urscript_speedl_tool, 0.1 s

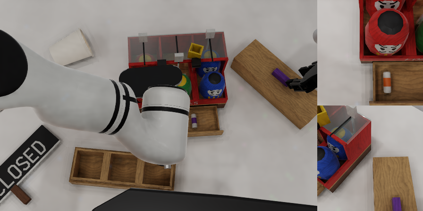R 290 665 319, -27 91 30, 74 0 67, 35. L 7 723 198, 0 98 18, 100 -1 7, 30. Camera 764, 0 93 36, 100 0 0

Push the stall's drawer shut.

speedl(in_tool([0.000, 0.000, 0.000, 0.00, 0.00, 0.00]), a=5) # right
rq_move(119) # right
speedl(in_tool([0.053, -0.004, 0.043, 0.00, 0.00, 0.04]), a=5) # left
rq_move(136) # left
